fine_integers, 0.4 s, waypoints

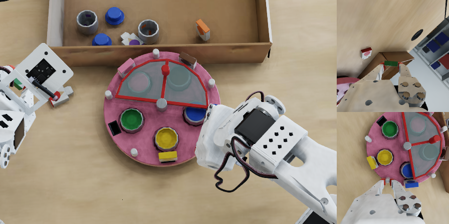R 145 -63 44, 29 23 -93, 91 -36 20, 8. L 221 163 70, 80 -13 -58, 52 63 58, 21. Camera -120 -2 700, 42 -3 -91, -4 -100 1
14494,-6264,4409,-25019,-17695,-5915,754,22070,16251,6994,10126,19694,3538,2131

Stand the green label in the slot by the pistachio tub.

14598,-6466,4365,-25062,-17590,-5960,0,19896,12822,8855,18133,14698,6249,1050
